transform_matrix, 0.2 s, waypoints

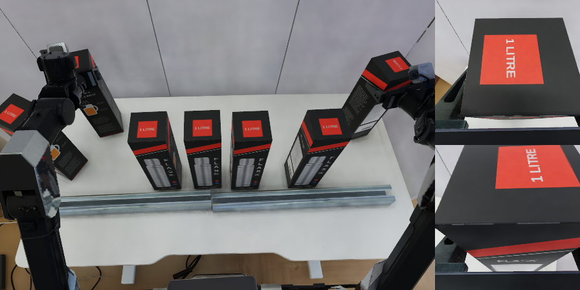R 564 -488 251, 93 28 -26, 29 -96 0, 96. L 614 370 273, 87 23 -44, 25 -97 0, 96. Camera 21 -11 891, 49 0 -87, -3 -100 -1
right matrix: 0.250 0.286 0.925 0.564 0.077 -0.958 0.276 -0.488 0.965 0.002 -0.261 0.251; gripper: 0.096
left matrix: 0.429 0.253 0.867 0.614 0.112 -0.967 0.227 0.370 0.896 0.000 -0.444 0.273; gripper: 0.096

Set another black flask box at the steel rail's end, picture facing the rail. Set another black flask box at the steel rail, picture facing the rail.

right matrix: 0.248 0.292 0.924 0.569 0.078 -0.956 0.281 -0.485 0.966 0.003 -0.260 0.251; gripper: 0.097
left matrix: 0.427 0.253 0.868 0.616 0.112 -0.968 0.226 0.370 0.897 0.001 -0.442 0.268; gripper: 0.097
